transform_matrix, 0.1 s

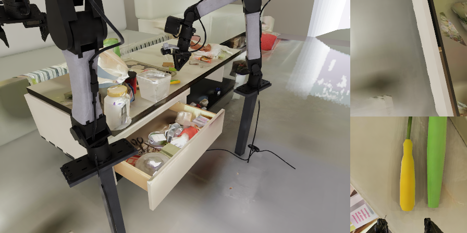R 270 -135 86, 10 22 -97, 92 -40 1, 24. L 278 451 304, 48 2 -88, 3 -100 -1, 94. Camera -516 546 458, 65 -55 -53, -65 -76 0
right matrix: 0.383 0.918 0.103 0.270 0.891 -0.397 0.222 -0.135 0.245 0.007 -0.970 0.086; gripper: 0.024
left matrix: 0.878 0.030 0.477 0.278 0.023 -1.000 0.020 0.451 0.477 -0.007 -0.879 0.304; gripper: 0.094

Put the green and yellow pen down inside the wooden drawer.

right matrix: 0.379 0.920 0.102 0.269 0.891 -0.392 0.229 -0.134 0.251 0.004 -0.968 0.086; gripper: 0.025
left matrix: 0.878 0.029 0.477 0.278 0.023 -1.000 0.019 0.451 0.478 -0.006 -0.878 0.304
